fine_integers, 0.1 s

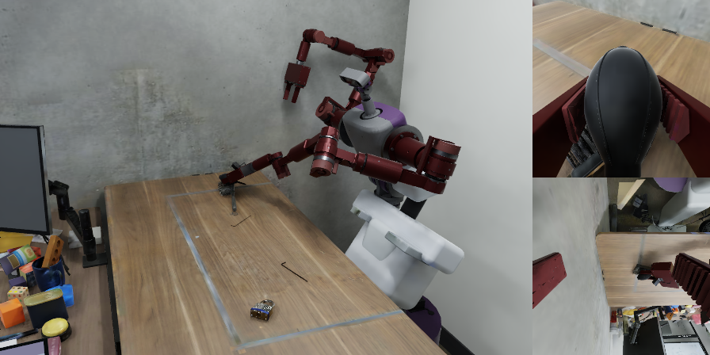R 182 -477 363, 30 3 -95, 0 100 3, 92. L 530 -331 54, 49 -70 -52, -82 -58 1, 45. Camera 1063 1614 796, -32 -88 -34, -94 34 0
18216,-47662,36326,127,28369,445,9200,53040,-33116,5408,21350,-11027,11941,4463

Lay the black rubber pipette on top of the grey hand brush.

18019,-47662,36128,108,28380,441,9200,53023,-33113,5093,21396,-10932,11961,3366
